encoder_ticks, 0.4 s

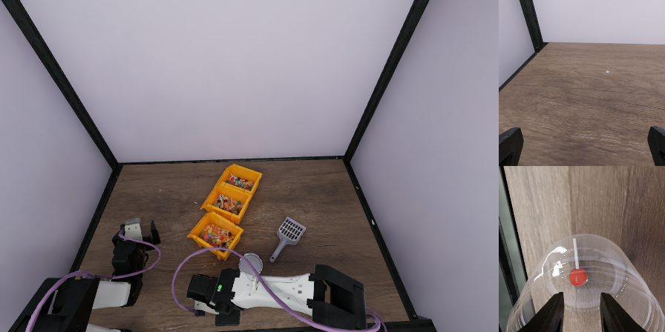R joints 73 104 71 -53 0 -15, 96 15 43, 1 5 -100, 100 -3 1, 25. L joints -4 89 13 62 -16 -2, 361 332 98, 95 21 -23, 20 -98 -5, 88. Camera -55 -30 873, 66 -5 -75, -5 -100 1
2878,3230,2853,1443,2048,1873,25,2002,3058,2192,2756,1870,2029,88

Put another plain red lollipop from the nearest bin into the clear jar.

2877,3198,2979,1285,2049,1870,25,2002,3058,2192,2756,1870,2029,88
